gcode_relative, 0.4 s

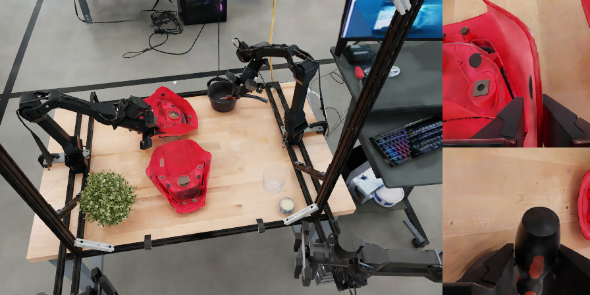R 203 -233 126, -25 55 -80, 3 83 56, 23. L 65 110 105, 17 -69 -70, -95 7 -30, 7. Camera -888 5 1172, 61 -10 -79, -16 -99 0

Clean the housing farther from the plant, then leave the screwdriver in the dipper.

T1 G91 G1 X8.4 Y-7.7 Z-4.0 A0.0 B0.0 C0.0 S0.0
T2 G91 G1 X0.0 Y0.0 Z0.0 A0.0 B0.0 C0.0 S0.0
